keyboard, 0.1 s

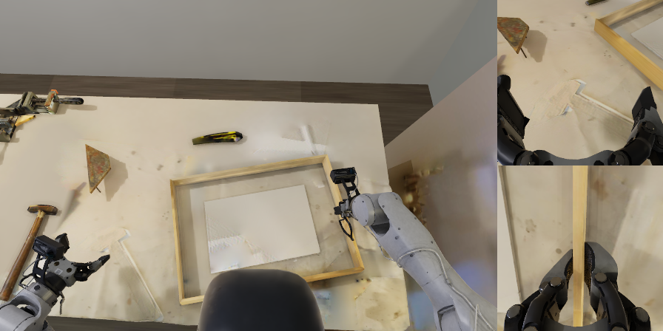R 277 1090 452, -16 91 38, 98 8 20, 10. L -440 966 301, 39 30 87, 91 -2 -41, 121. Camera 1114, -1 87 49, 100 1 0

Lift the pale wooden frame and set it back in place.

R> a1 f1 w1 x10
